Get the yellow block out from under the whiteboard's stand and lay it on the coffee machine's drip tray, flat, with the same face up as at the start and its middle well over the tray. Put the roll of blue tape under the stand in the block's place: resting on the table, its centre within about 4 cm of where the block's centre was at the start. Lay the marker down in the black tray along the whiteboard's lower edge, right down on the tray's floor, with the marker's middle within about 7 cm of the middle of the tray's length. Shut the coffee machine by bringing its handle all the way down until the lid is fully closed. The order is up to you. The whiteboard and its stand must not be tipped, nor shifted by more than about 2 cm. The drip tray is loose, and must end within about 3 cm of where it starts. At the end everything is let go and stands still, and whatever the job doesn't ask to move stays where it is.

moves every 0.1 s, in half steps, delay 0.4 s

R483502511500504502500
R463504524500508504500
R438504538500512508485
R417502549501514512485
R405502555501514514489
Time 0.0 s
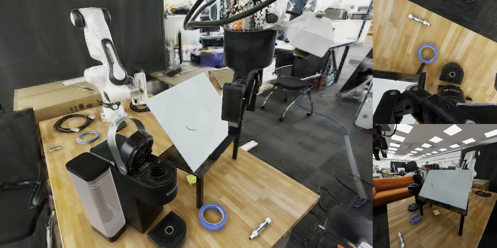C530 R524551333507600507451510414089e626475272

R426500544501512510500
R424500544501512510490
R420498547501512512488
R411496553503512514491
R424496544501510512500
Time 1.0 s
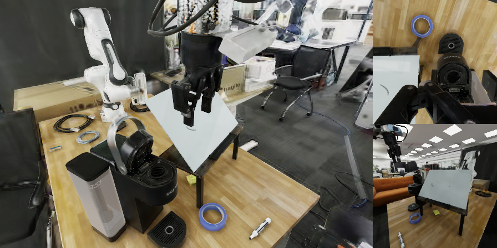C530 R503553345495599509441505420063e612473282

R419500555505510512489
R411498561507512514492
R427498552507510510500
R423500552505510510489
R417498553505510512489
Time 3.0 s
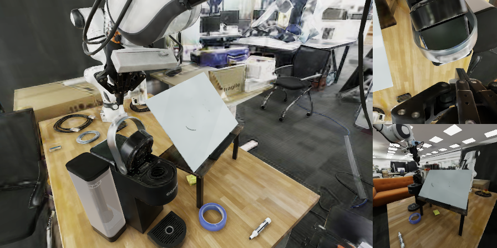C530 R450555375468593520424488437000e577485309

R454572533500516506500
R488556509498514506500
R521540489498514504500
R554514469496512504500
R579496451494510502500
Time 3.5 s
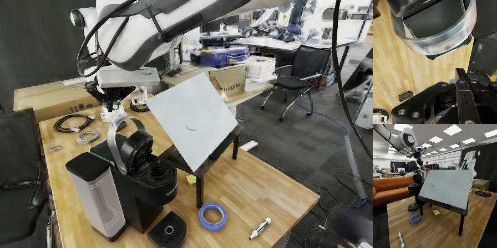C530 R439565382465591522419482444000e569492314

R593484443492510502500
R607484436488510497500
R616492433483512489500
R624504429481512483500
R605510440483510483500
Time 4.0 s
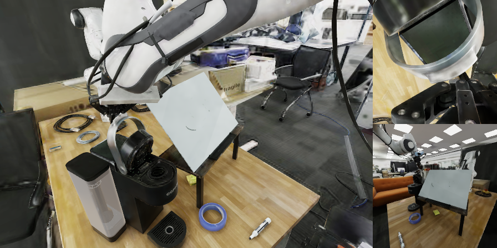C530 R441572380464591522416479450000e569492313

R605520440483510479500
R607526438481512477500
R609530436479514477500
R610536434479516475500
R610540434479516475500
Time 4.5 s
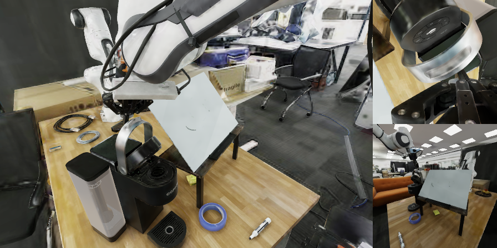C530 R454570372468593518413479456000e579484307

R605540436479516475500
R595548441479516475500
R587558445481516475500
R579562449481514477500
R564564458485512481500
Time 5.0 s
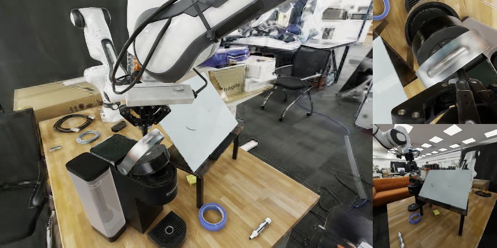C530 R469576363482598510407487465000e583481304

R548560467489512487500
R535554474491510490500
R525546481494508494500
R515532487496506498500
R509524489
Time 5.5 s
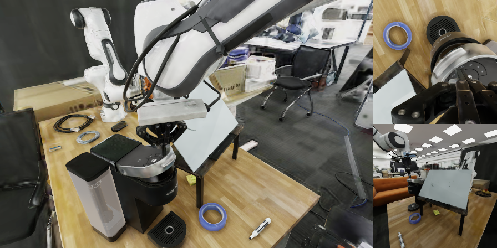C530 R481587356496600502404497473000e584480303

R508520492500506500500
R508520494
R506520494
R504518496
R504518496
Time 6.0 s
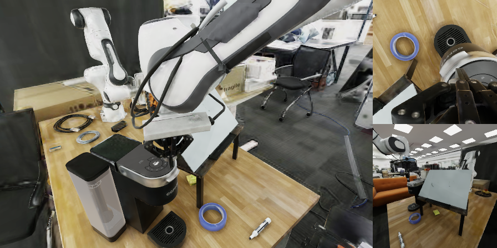C530 R485594353500600500403500475000e583481304

R504518498
R504514498
R504512498
R504512498
R504512498
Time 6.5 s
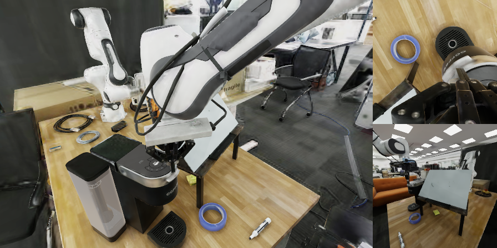C530 R486597353501600499403500477000e583481304

R504512498
R506512498
R506512498
R506512498
R506512498
R506512498
R506512498
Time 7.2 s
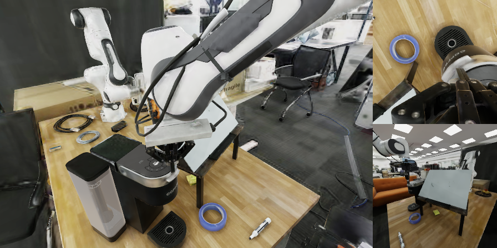C530 R486597353500600499403500477000e584481304

R506512498
R506512498
R506512498
R519492487
R535472478498498498500
R560462467
R580452455498500498500
R582450453
R590474465498514502514
R595500479498526502509
R584514491500528504506
R580530502500532504507
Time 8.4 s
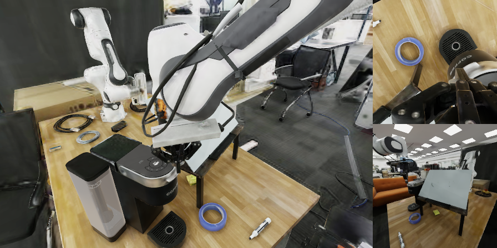C530 R490596351500600500403500477000e587479301

R576538506500536504509
R570538506498534504507
R571540508498536504509
R573540508500538504509
R567534508500536504506
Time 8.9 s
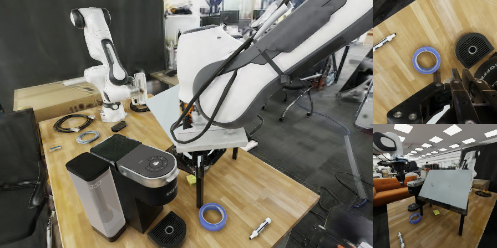C530 R506598348501600500400501492015e596475295

R567538508500536502513
R565544512500536502513
R561544515500536502510
R563550517500536502500
R565554518500536500500
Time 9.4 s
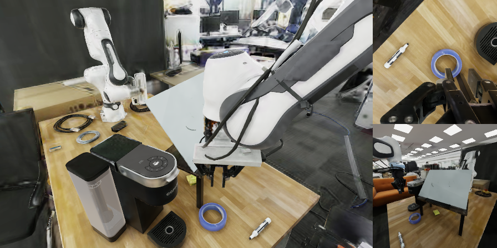C530 R519609350500600500401500514028e598475296

R561554519500534500500
R563556519500534500500
R565556520502536500500
R561552519502534500500
R563552521502536500500
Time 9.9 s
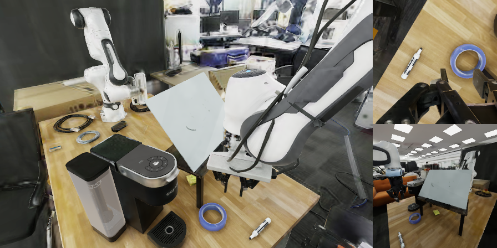C530 R531620351500600499407500536040e598475298

R565554520500536500500
R561550519500534500500
R561556519500534500500
R559560519500534500500
R555562517500532500500
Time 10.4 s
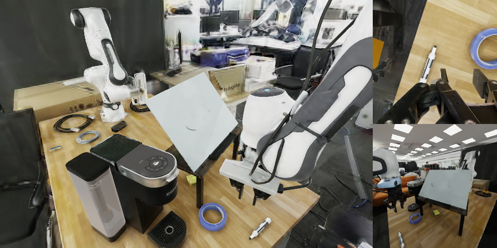C530 R543631353500600499418500557040e596477303

R543566516500526500500
R529564512500520500500
R517560511500514500500
R511552511500512500500
R505542514500510500500
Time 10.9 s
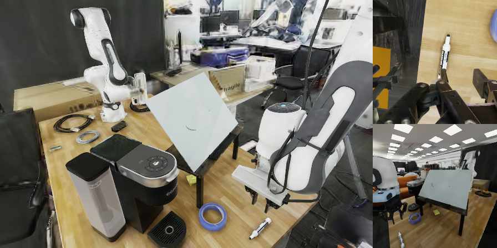C530 R555642355500600499431500572040e591480311

R501530516500508502500
R495524518
R493522516
R491520515
R491522515
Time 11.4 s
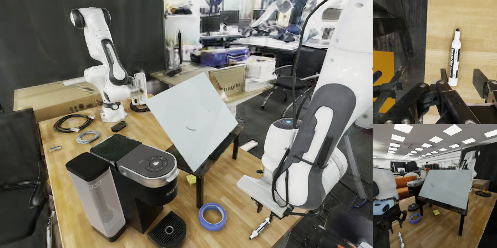C530 R559651355500600500436500577040e586485319

R489522515
R489518515
R489512515
R489508515
R489504515
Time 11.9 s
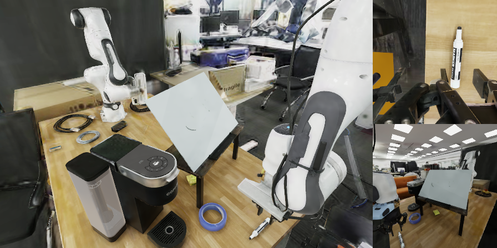C530 R560656355500600500438500578040e583489323

R489502513
R491500513
R491500513
R491500513
R491500513
